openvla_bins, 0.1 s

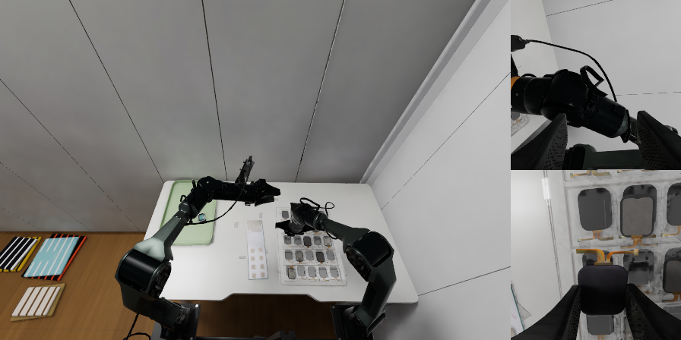R 162 277 937, -6 54 84, 100 8 2, 33. L 64 84 696, 95 11 29, 31 -51 -80, 48. Camera 977, 1 -65 -76

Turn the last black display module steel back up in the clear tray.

127 120 121 138 124 128 67 128 128 128 128 128 128 119
